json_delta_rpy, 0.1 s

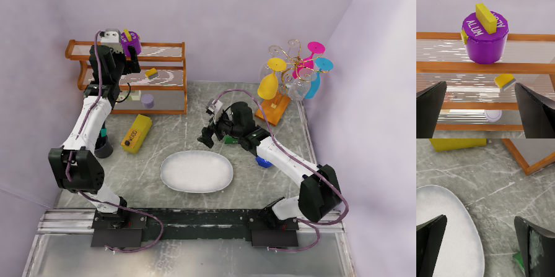R 314 -22 205, 43 81 -40, 89 -46 1, 89. L 528 295 354, 99 2 -15, 3 -100 2, 88. Camera -156 5 976, 48 -4 -87, 0 -100 5

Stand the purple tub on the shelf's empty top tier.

{"left": {"grip": 1.00}}
